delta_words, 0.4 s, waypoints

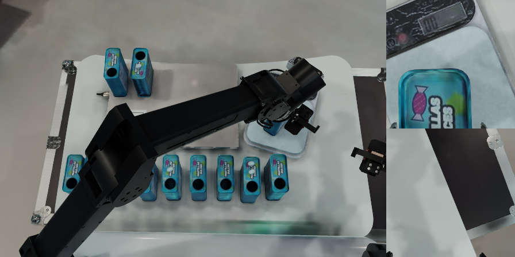R 342 694 189, 17 91 38, 91 0 -40, 55. L 165 760 336, 28 89 35, 77 1 -63, 51. Camera 872, -4 93 36, 100 4 0

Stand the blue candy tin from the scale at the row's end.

R open 1 L left 18 up 58 near 22 tipaway 0
